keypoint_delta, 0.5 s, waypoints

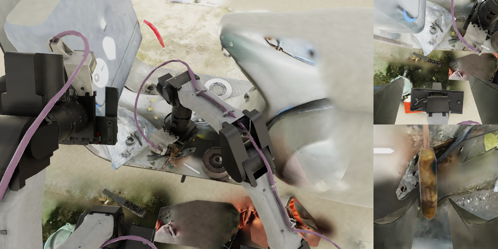R -15 774 448, -14 97 -22, -84 0 55, 40. L -189 462 299, 6 70 71, 100 0 -8, 87. Camera 811, 0 84 55, 100 0 0

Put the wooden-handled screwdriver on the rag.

R498502493501500500508502495 L500500500
